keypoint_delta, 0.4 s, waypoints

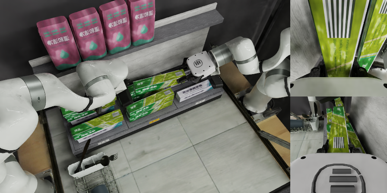R 145 821 591, -88 39 -28, -30 0 95, 35. L -227 850 474, -49 87 5, 39 27 -88, 39. Camera 1070, 1 86 51, 100 -1 0

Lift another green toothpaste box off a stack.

R501500501497500507502500490 L488514519495496510505504486
